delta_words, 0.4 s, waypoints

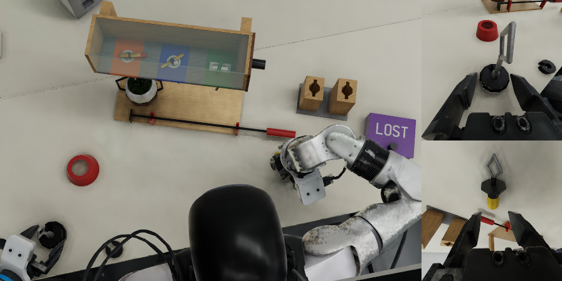R 149 1022 251, -11 97 21, -89 0 -45, 46. L -321 1056 96, 37 58 73, 89 -1 -45, 56. Camera 1085, 0 96 27, 100 0 0

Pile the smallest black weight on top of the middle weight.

R tipaway 0 close 1 L left 6 up 15 near 21 ccw 1 open 2
